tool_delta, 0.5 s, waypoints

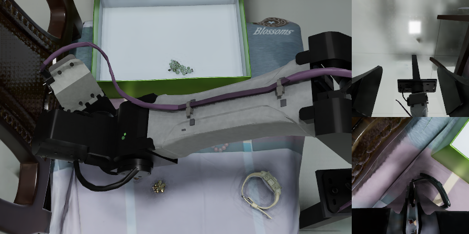R -137 661 239, -42 68 60, 80 -4 60, 8. L -500 398 366, -1 89 45, 100 -2 5, 87. Camera 698, 0 93 36, 100 0 0

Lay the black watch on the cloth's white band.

R523498485501505503493 L500500500
